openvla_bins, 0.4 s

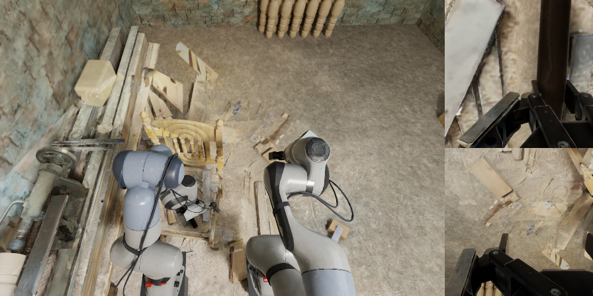R 258 37 1007, -1 10 100, -100 1 -1, 88. L -194 365 1366, -11 63 77, -84 36 -42, 32. Camera 1357, 0 -56 -83

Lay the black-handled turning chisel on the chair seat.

118 140 151 122 128 128 255 130 124 122 128 128 128 129
